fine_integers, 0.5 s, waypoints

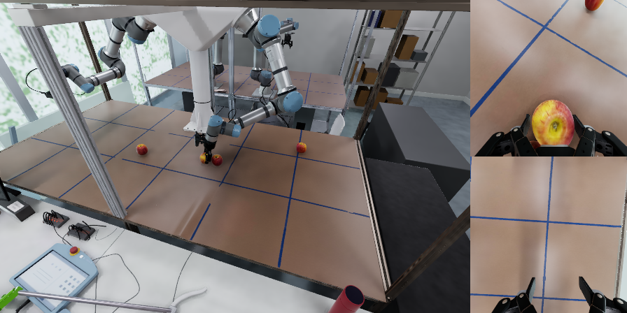R 442 -835 209, 0 -5 -100, 8 -100 5, 87. L 454 219 27, 0 -28 -96, -87 -48 14, 87. Camera 1492 742 899, -77 -24 -60, -30 95 1
44158,-83479,20919,30934,1254,-57,8735,45438,21924,2675,24991,-14447,2135,8730

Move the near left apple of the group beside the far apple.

44159,-83481,20919,30933,1255,-57,8740,45165,21815,1957,24975,-14451,2181,5221
